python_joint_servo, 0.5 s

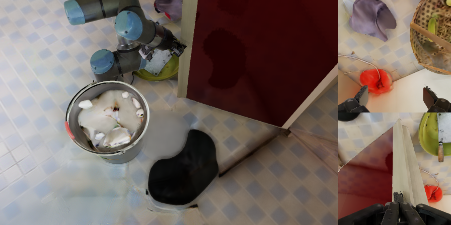R joints 15 -120 99 -60 -50 -106, 351 -446 465, 58 30 -76, -46 89 0, 1. L joints 73 -126 111 -105 -83 -15, 377 366 443, 50 -1 -87, -1 100 -2, 87. Camera 248 -1149 1339, 3 44 -90, 100 -7 0
right.servo_j([0.255, -2.087, 1.736, -1.044, -0.874, -1.848])
right.gripper.move(0.001)
left.servo_j([1.274, -2.207, 1.945, -1.827, -1.451, -0.268])
left.gripper.move(0.087)

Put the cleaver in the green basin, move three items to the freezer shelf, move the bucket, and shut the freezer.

right.servo_j([0.600, -2.099, 1.631, -1.205, -0.880, -1.419])
right.gripper.move(0.000)
